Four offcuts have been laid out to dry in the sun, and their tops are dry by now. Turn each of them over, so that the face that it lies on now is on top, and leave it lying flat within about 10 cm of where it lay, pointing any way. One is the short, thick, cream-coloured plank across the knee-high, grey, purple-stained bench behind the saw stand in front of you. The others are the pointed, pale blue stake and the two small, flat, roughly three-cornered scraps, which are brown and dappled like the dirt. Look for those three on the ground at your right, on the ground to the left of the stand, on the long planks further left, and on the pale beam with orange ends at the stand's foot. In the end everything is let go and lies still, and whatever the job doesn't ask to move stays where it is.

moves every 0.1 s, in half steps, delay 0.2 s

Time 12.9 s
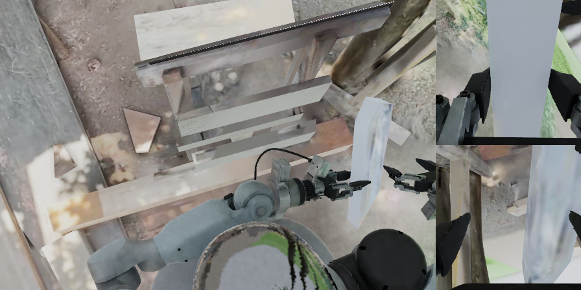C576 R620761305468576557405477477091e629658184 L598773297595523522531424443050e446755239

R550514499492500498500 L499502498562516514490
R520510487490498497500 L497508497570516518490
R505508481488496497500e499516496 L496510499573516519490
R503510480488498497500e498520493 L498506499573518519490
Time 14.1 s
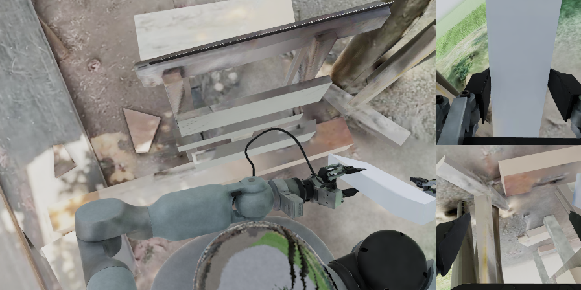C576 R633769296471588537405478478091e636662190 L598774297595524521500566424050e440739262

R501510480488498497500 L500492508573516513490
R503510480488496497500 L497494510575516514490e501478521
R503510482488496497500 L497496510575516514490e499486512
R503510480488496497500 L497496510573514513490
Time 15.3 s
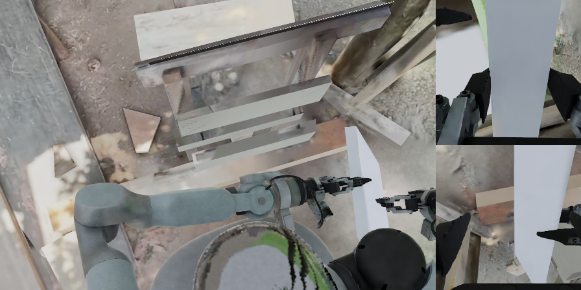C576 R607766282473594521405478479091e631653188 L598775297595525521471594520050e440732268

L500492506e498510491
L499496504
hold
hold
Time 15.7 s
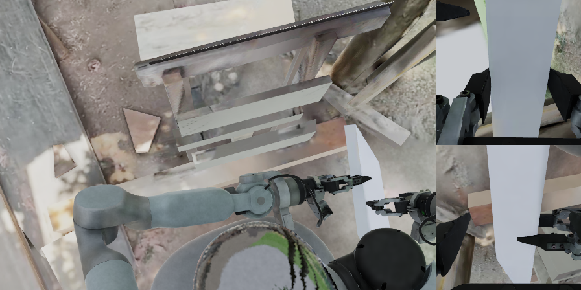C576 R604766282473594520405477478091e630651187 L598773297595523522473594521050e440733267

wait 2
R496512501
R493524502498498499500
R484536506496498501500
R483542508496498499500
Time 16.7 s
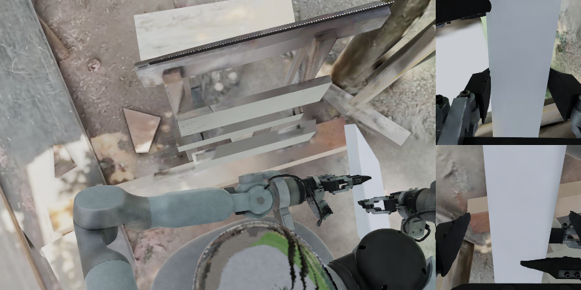C576 R602777284475595518405479478091e638657195 L598773297595523522473594521050e440733267

R493518502499500502460
R495506503499500502460
R498500501500500500460
R498500501502500501460
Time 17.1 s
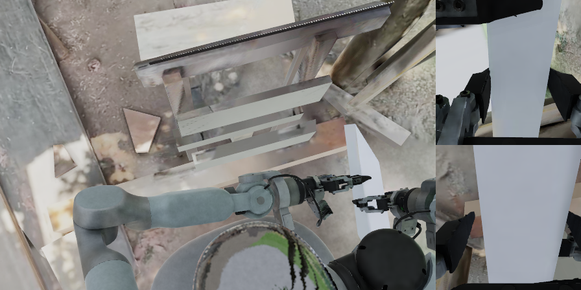C576 R601781284474595517405478478065e642658199 L598773297595523522473594521050e440733267

R498500501502500501460
R498500499500500500460
R500500500500500500460
hold
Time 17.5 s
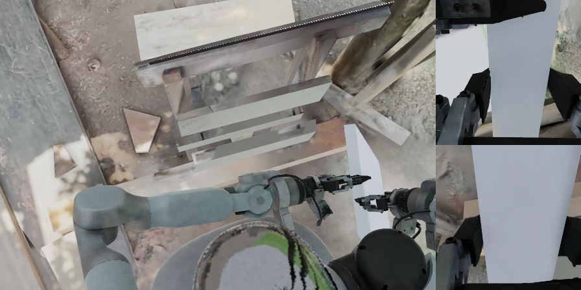C576 R600781284474595518405478478059e642658199 L598773297595523522473594521050e440733267

hold
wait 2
L502500499498500499532
L502500499498500499532
L500500500500500500529
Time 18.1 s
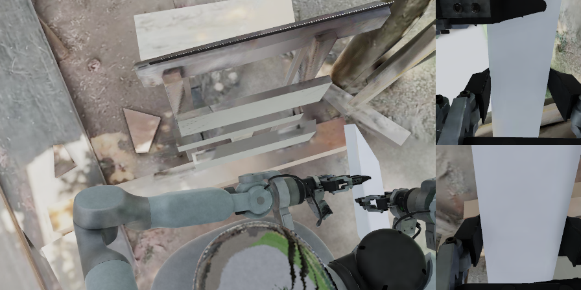C576 R600781284474595518405478477059e642658199 L598773298595523522473594520052e440733267

L494514498499500504512
L494516498
L496510499
L498506499
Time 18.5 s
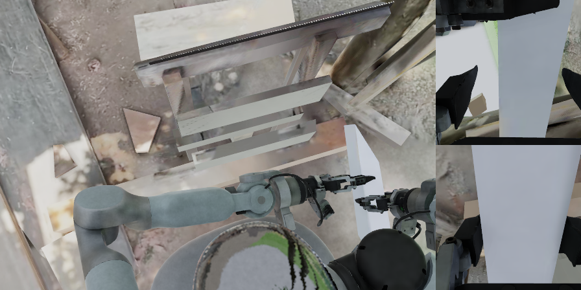C576 R601781284474595518405478478059e642658199 L599772297595522522474594520081e440733267

L498504501
L469496494
L441488487
L413478477
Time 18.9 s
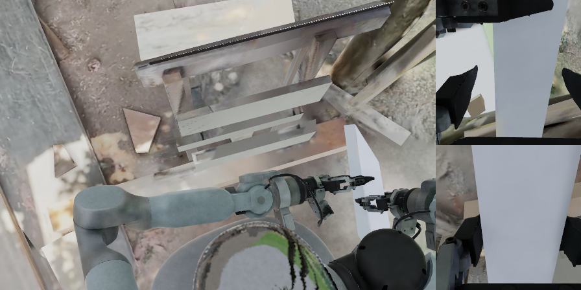C576 R601781284474595518405478478059e642658199 L596773297595523522473594520081e436732266

L400468470e402480439
R519520507498518499490 L410472472e413484438
R540542513494536498490 L428472477
R568570516490554497490e524540525 L465478485
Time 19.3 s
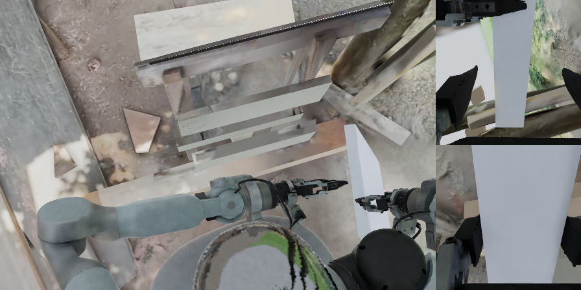C576 R601782285475595519404478482059e643660200 L577770293595524522472594519081e422728259

R579588521490564499490e531542539 L491490496
R586600519488570499490 L503494495
R585604516487572501490 L503496497
R576608518489572503490e524572542 L503496497
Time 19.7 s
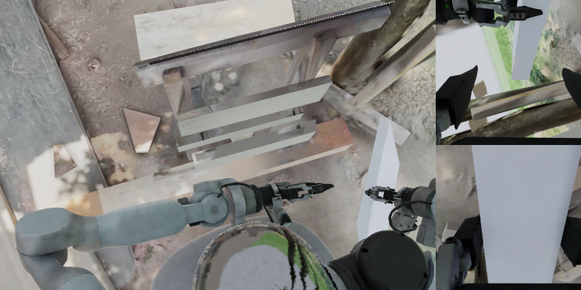C576 R616798289484596521407479528059e647670204 L572767292595523522473594519081e416726254

R575610515489572503490e523574547 L502496499
R572614511485570502490
R569616512485572502490
R564614515487572503490
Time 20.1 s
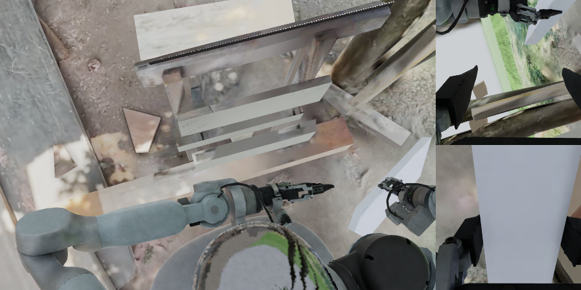C576 R630820292492598519436480574059e650686211 L572767292595523522473594520081e416726254

R560614514487572503490
R553610512483570502490
R547604510483568502490
R538588512484558500490
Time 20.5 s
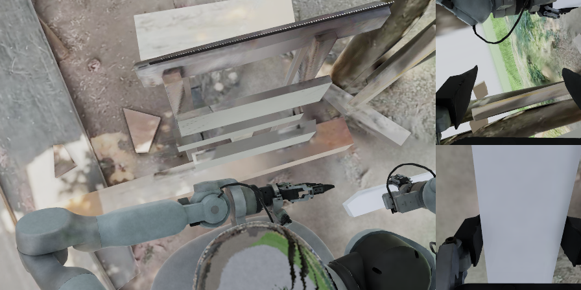C576 R641842294498599511483489598059e648707218 L572767291595523522473594520081e416726254

R533576507484552500490
R525562509489534501490
R521552508494520500490
R515542500494510498490
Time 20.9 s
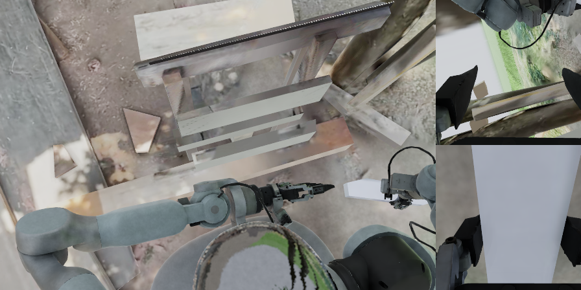C576 R647858297499600502519498598059e642724225 L572767291595523522473594520081e416726254

R507538498
R503530497
R502524499
R502520501
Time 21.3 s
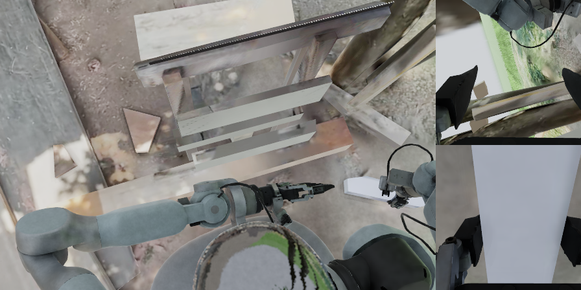C576 R648866297500600500524500597059e639730230 L572767292595523522473594520081e416726254

R502516501
R502512501
R502510499
R502506501500498500528
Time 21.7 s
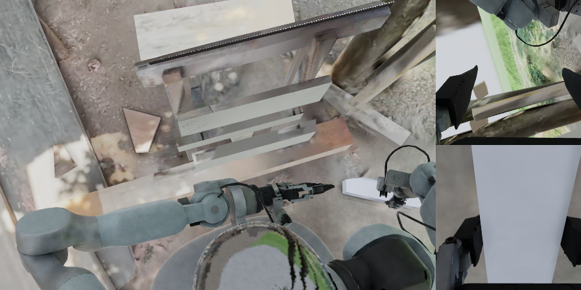C576 R648869297500600500524501597059e638732231 L572767292595523522473594520081e416726254

R502502501500498500528
R502500501500498500525
R503500497500498500510
R505500497
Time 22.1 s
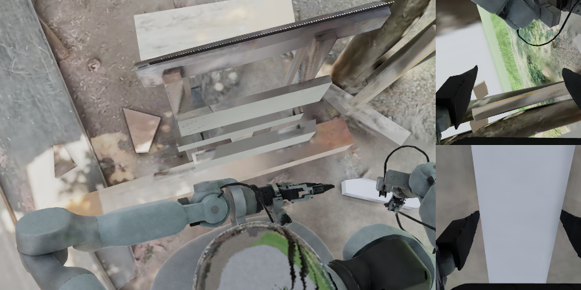C576 R648870297500600500524500597084e637733231 L572767292595523522473594520081e416726254

R505500497
hold
hold
hold
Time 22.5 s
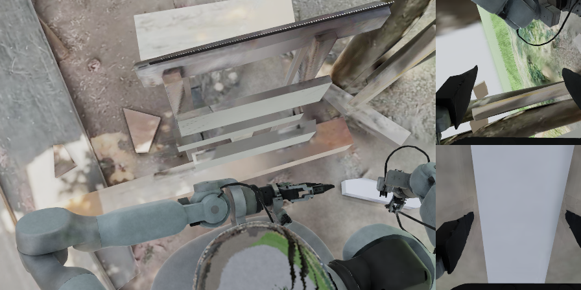C576 R648870297500600500523500597086e638733231 L572767292595523522473594520081e415726254

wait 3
R501482498 L468504489489498501511
R501462498 L433510480478496505511
R499440504 L397516475467490508508
R497428505 L383518467461488508500
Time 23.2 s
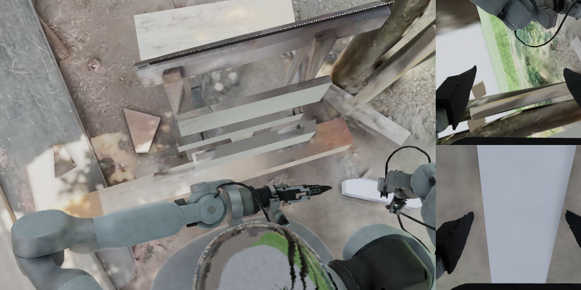C576 R649867296500600499523501597086e639730230 L566768290594526521471595512088e410723249

R496420507501494502500 L377522465459488508500e427458394
R498414508503488505500 L376524469456486509500e438458391
R487414509506472510500 L376524478454480509500
R476418504507462514500 L375526480456478509500
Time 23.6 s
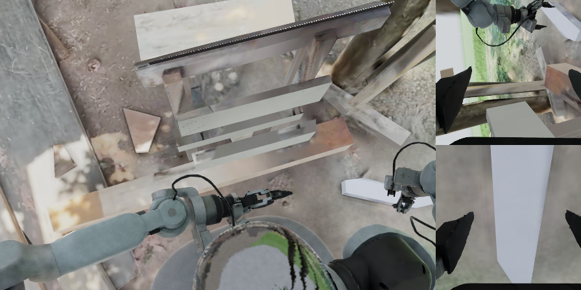C576 R649851297498600500520500598086e644721225 L540773283590538520466592480091e396713232

R464426503508458517500 L374532483456476509500
R456430503509456515500 L374538483454474511500e476456409
R443436504510458515500e519444492 L374542490454472511500e485464415
R435440504510460515500 L373544495454468511500
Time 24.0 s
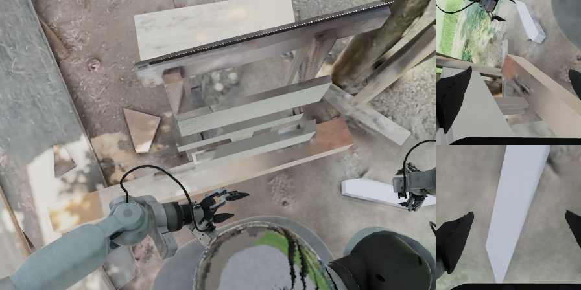C576 R642836297486599503490496599086e649709222 L515779279584550519467577446091e389702214

R432446501509462515500 L371548501453464513500
R427448502509464515500 L370550505453462513500
R425452503511466513500 L371552510456458511500
R423454502511468513500 L371556511455454513500e501492463
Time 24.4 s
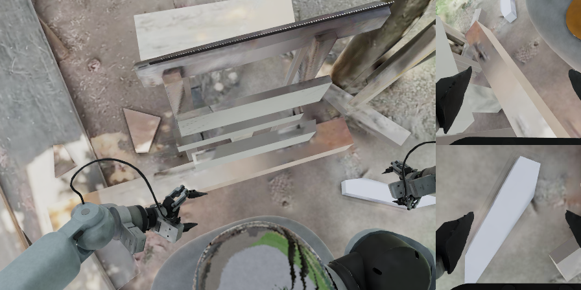C576 R629825297475597504464487592086e651700220 L490787279575563520479551417091e387696201

R418458499511470513500 L372558514455452513500e504500470
R418460499511472513500 L375556521458450512500
R416462497509472513500e511470513 L374558525462446513500
R418462497509472513500e513466522 L374558529463444513500
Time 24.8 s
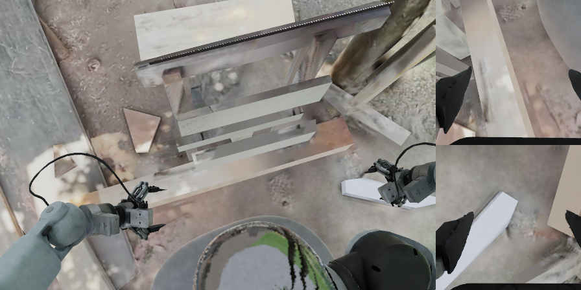C576 R613817297465594504446476581086e652697219 L465798282563575521508521403091e387694196

R417464495509472513500 L376556531466440512500
R417466495511474513500 L379556536468438512500
R414468496511474513500e510480523 L380556539470436511500
R412468496511474513500e514472535 L381554543472436511500e506536516
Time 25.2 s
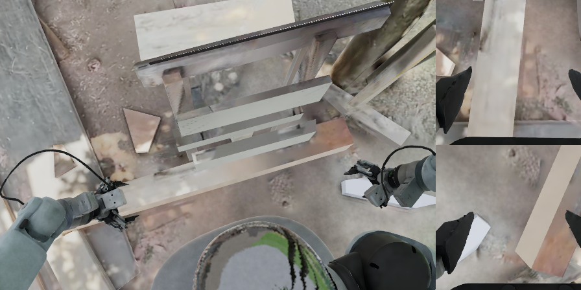C576 R597810296457590503434466567086e654692222 L440809289546586524548499412091e387696198

R416470490510474511500 L379554545477434510500e508542517
R414470488509476513500 L383552550481432509500
R411468491510476515500 L382552548485430510500
R413468494513476514500e511478551 L385548550489430512500
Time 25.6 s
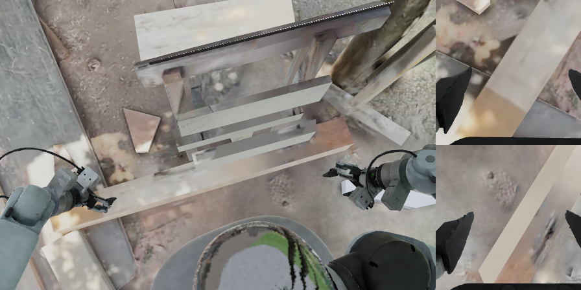C576 R581804295449586501427456552086e655689228 L417820299527593526584491446091e388702202

R413470492513476514500e515470562 L386548549491430510500
R413472483511476513500 L387544553494428509500
R419474487511480513500 L382542554498428508500
R422474492510480515500e505488559 L380538553502432509500
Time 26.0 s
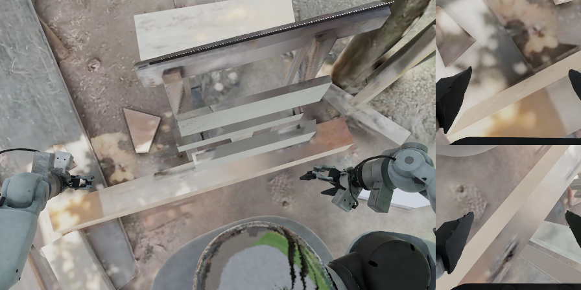C576 R564799293441581499424445534086e657687237 L395829311506595530600495495091e391711210

R436478493509482513500e505480566 L400532544505440505500
R449484489508486508500 L416526536505450505500e519524546
R471490492503494505500 L450516516503474503500e507506529
R488494497e501494513 L479506501499494502500
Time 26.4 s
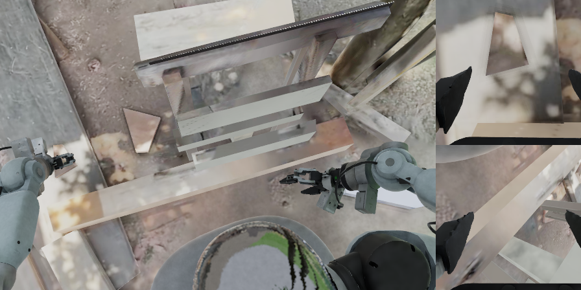C576 R551794292435576497425437521086e658686246 L375835322488594532593499538091e395718218

R498498501 L494504492
L500504494
R499498504 L499502496
R499498504 L499502496
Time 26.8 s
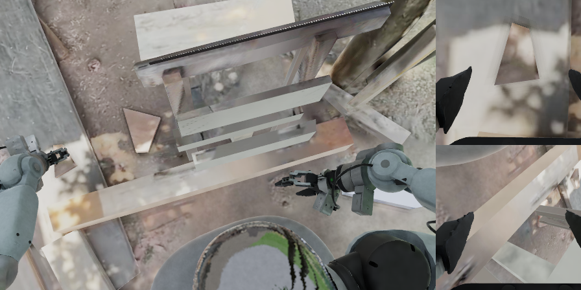C576 R550794291434575496426436520086e658685248 L372835323486594532592500540091e396719221

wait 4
L501528502
L503554505
L508572502500502500500
L505576497
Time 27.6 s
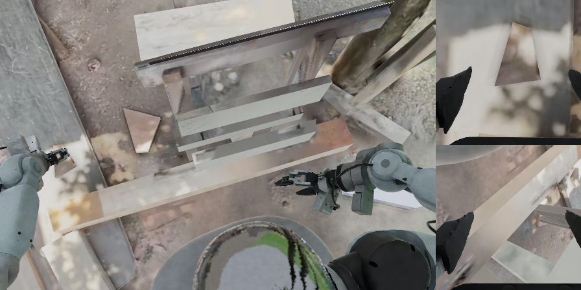C576 R550794291434575496426436520086e658685248 L373840323487594532592499540091e398721224

L501568496
L499558498498502501500e525518540
L492546500e521512537
L489536503
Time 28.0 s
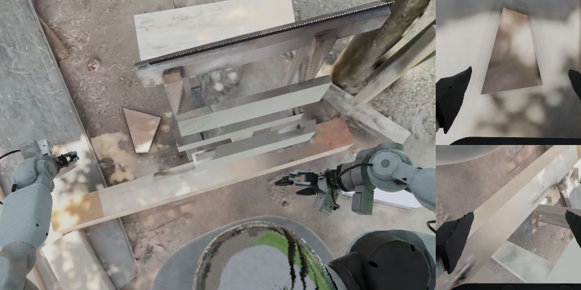C576 R550794291434575496426436520086e658685248 L375854324488594532592499538091e403727230

L489528503
L491524502
L492520500
L496518501
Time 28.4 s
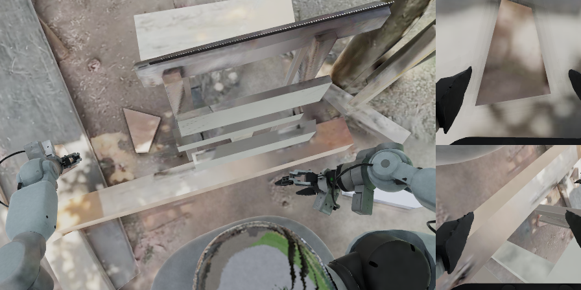C576 R550794291434575496426436520086e658685248 L374860325487594532592500538091e407729236

L496514499
L498512499
L497508497500500500460
L501504498500500500460
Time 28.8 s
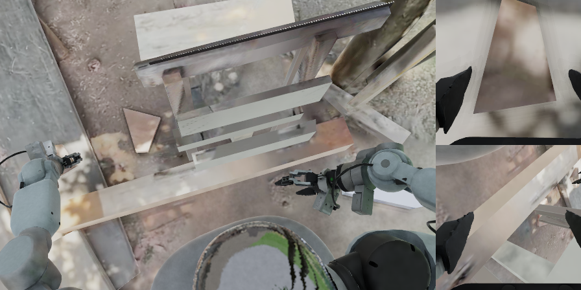C576 R550794291434575496426436520086e658685248 L373862325487594531592500538091e410731239

L499502498499500502460
L500502500499500502460
L500502500502500501460
L500502500502500501460
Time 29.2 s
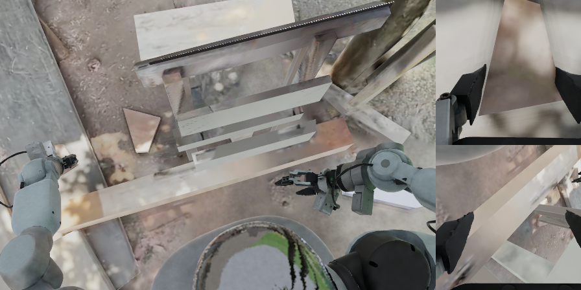C576 R550794291434575496426436520086e658685248 L373863325487594531592500538064e410731239

hold
hold
hold
hold
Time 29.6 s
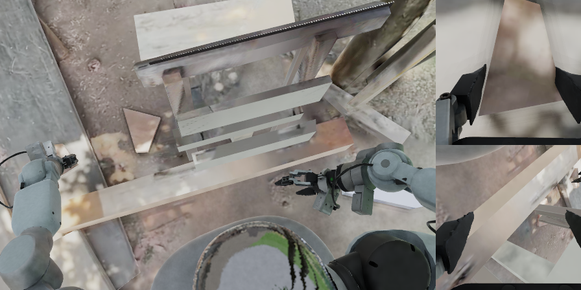C576 R550794291434575496426436520086e658685248 L373863325487594532592500538064e410731238

R492494498497508505464 L501488498
R485488496491518512464 L501476498
R478484490481528518471 L501446502502504501490
R474482489477532523489e501496488 L506422510504508499490
R471484490477532525500e501496498 L513414512513534506490
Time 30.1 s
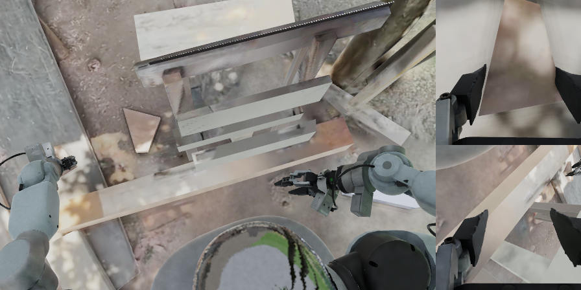C576 R546791291428569499435432533052e658685246 L373859323486594531593502537064e406728234

R473488487473530526500 L524420512520560511490
R469490486472528528500 L534432497520568518490
R468490487472526528500 L536434495521566522490
R464492486470524529500 L548434490520568526490
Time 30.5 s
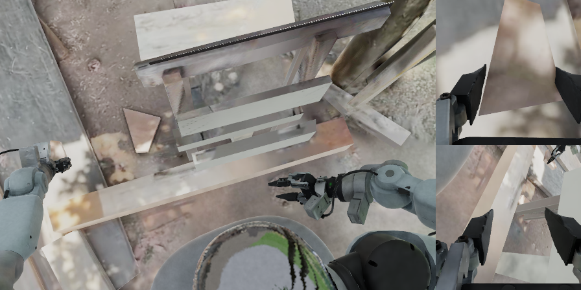C576 R539786289416553506460430559050e657687245 L374843323491589545600508504064e396717222

R462492486469522531500 L551434487520566528490
R458494485467518531500e493548517 L558432482520564532490
R454496486465516532500e489560501 L564432478520564534490e486460436
R444496483461514529500 L572432471519562536490e489462433
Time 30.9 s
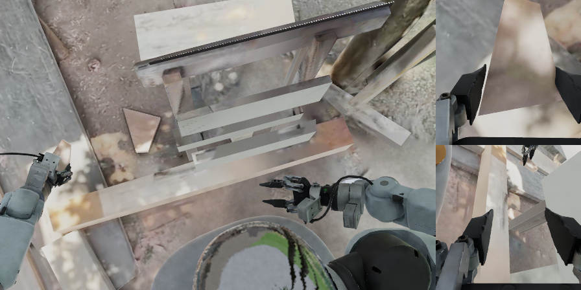C576 R530784287407535511487440579050e656694246 L382830320497580560586533461064e390707210

R439498482457512528500 L572432469519556538490
R426496476454506525500 L578434463518554540490
R420500475451502520500 L581436459516554540490
R410498472454498509500 L580438455516550540490
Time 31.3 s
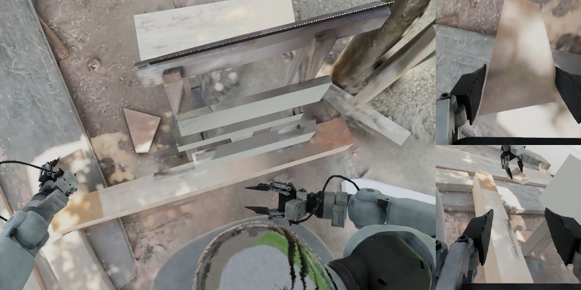C576 R518782283403519511504467594050e653708245 L395818312502571570548561437064e388698197

R407500469456494501500e464572495 L579440452516546541490
R411490470464492497500e466564495 L581444443514546543490
R422490475471492490500 L582444441514544541490
R432488476476490488500 L581446436514540541490
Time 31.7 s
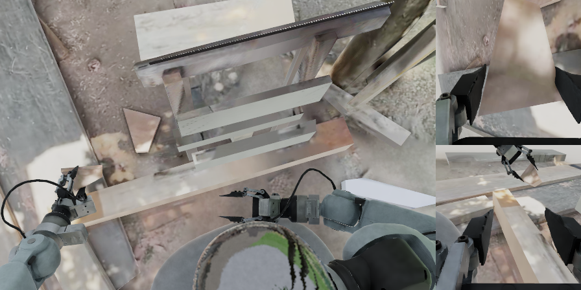C576 R501784277402521503502499600050e646721245 L410806301506565576501576435064e388689187

R434486474481490487500 L581448435514540543490
R438486477483490485500 L582450433514538541490
R440484476485490486500 L577452429512534540490
R444484479487492486500e452556508 L573458428509532537490
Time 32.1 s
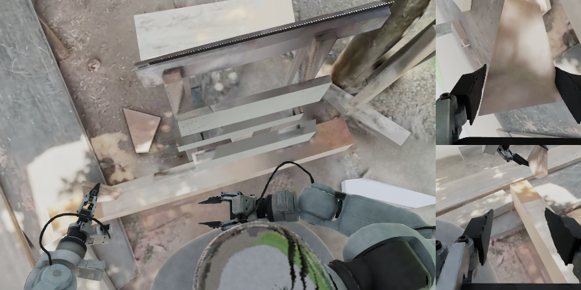C576 R489784273406533492497515599050e640731247 L425796288509559580457575450064e390681178

R444484477490492485500e446558509 L570458432509530536490
R445482479491492485500 L560462435510526534490
R446480477491492485500 L559468435508524531490
R454484480493492488500 L547472446507518527490e501474502
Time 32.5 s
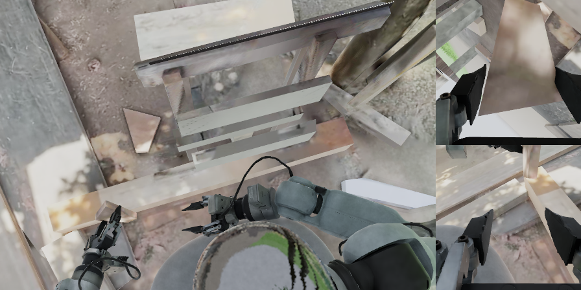C576 R479783269412544484495524597050e630742250 L439788273511556582428562468064e392673172

R461484483496494491500 L536478456505514520490e498478508
R479490492 L520486478503508511490
R488490497e495502517 L503496495
Re502496515 L497498503
